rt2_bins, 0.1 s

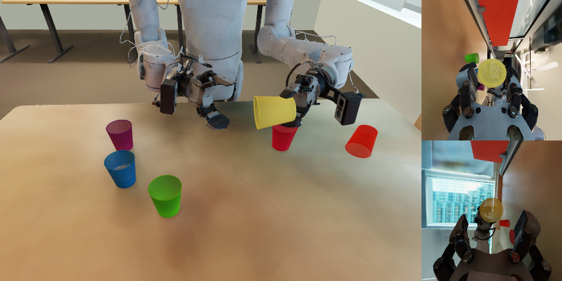R 488 35 221, 67 73 -7, 5 -14 -99, 104. L 500 157 222, 72 -69 -10, 2 -13 99, 59. Camera 972 -17 509, -78 2 -62, 2 100 1

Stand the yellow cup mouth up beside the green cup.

0 130 124 129 134 130 126 35 130 122 129 122 128 127 158
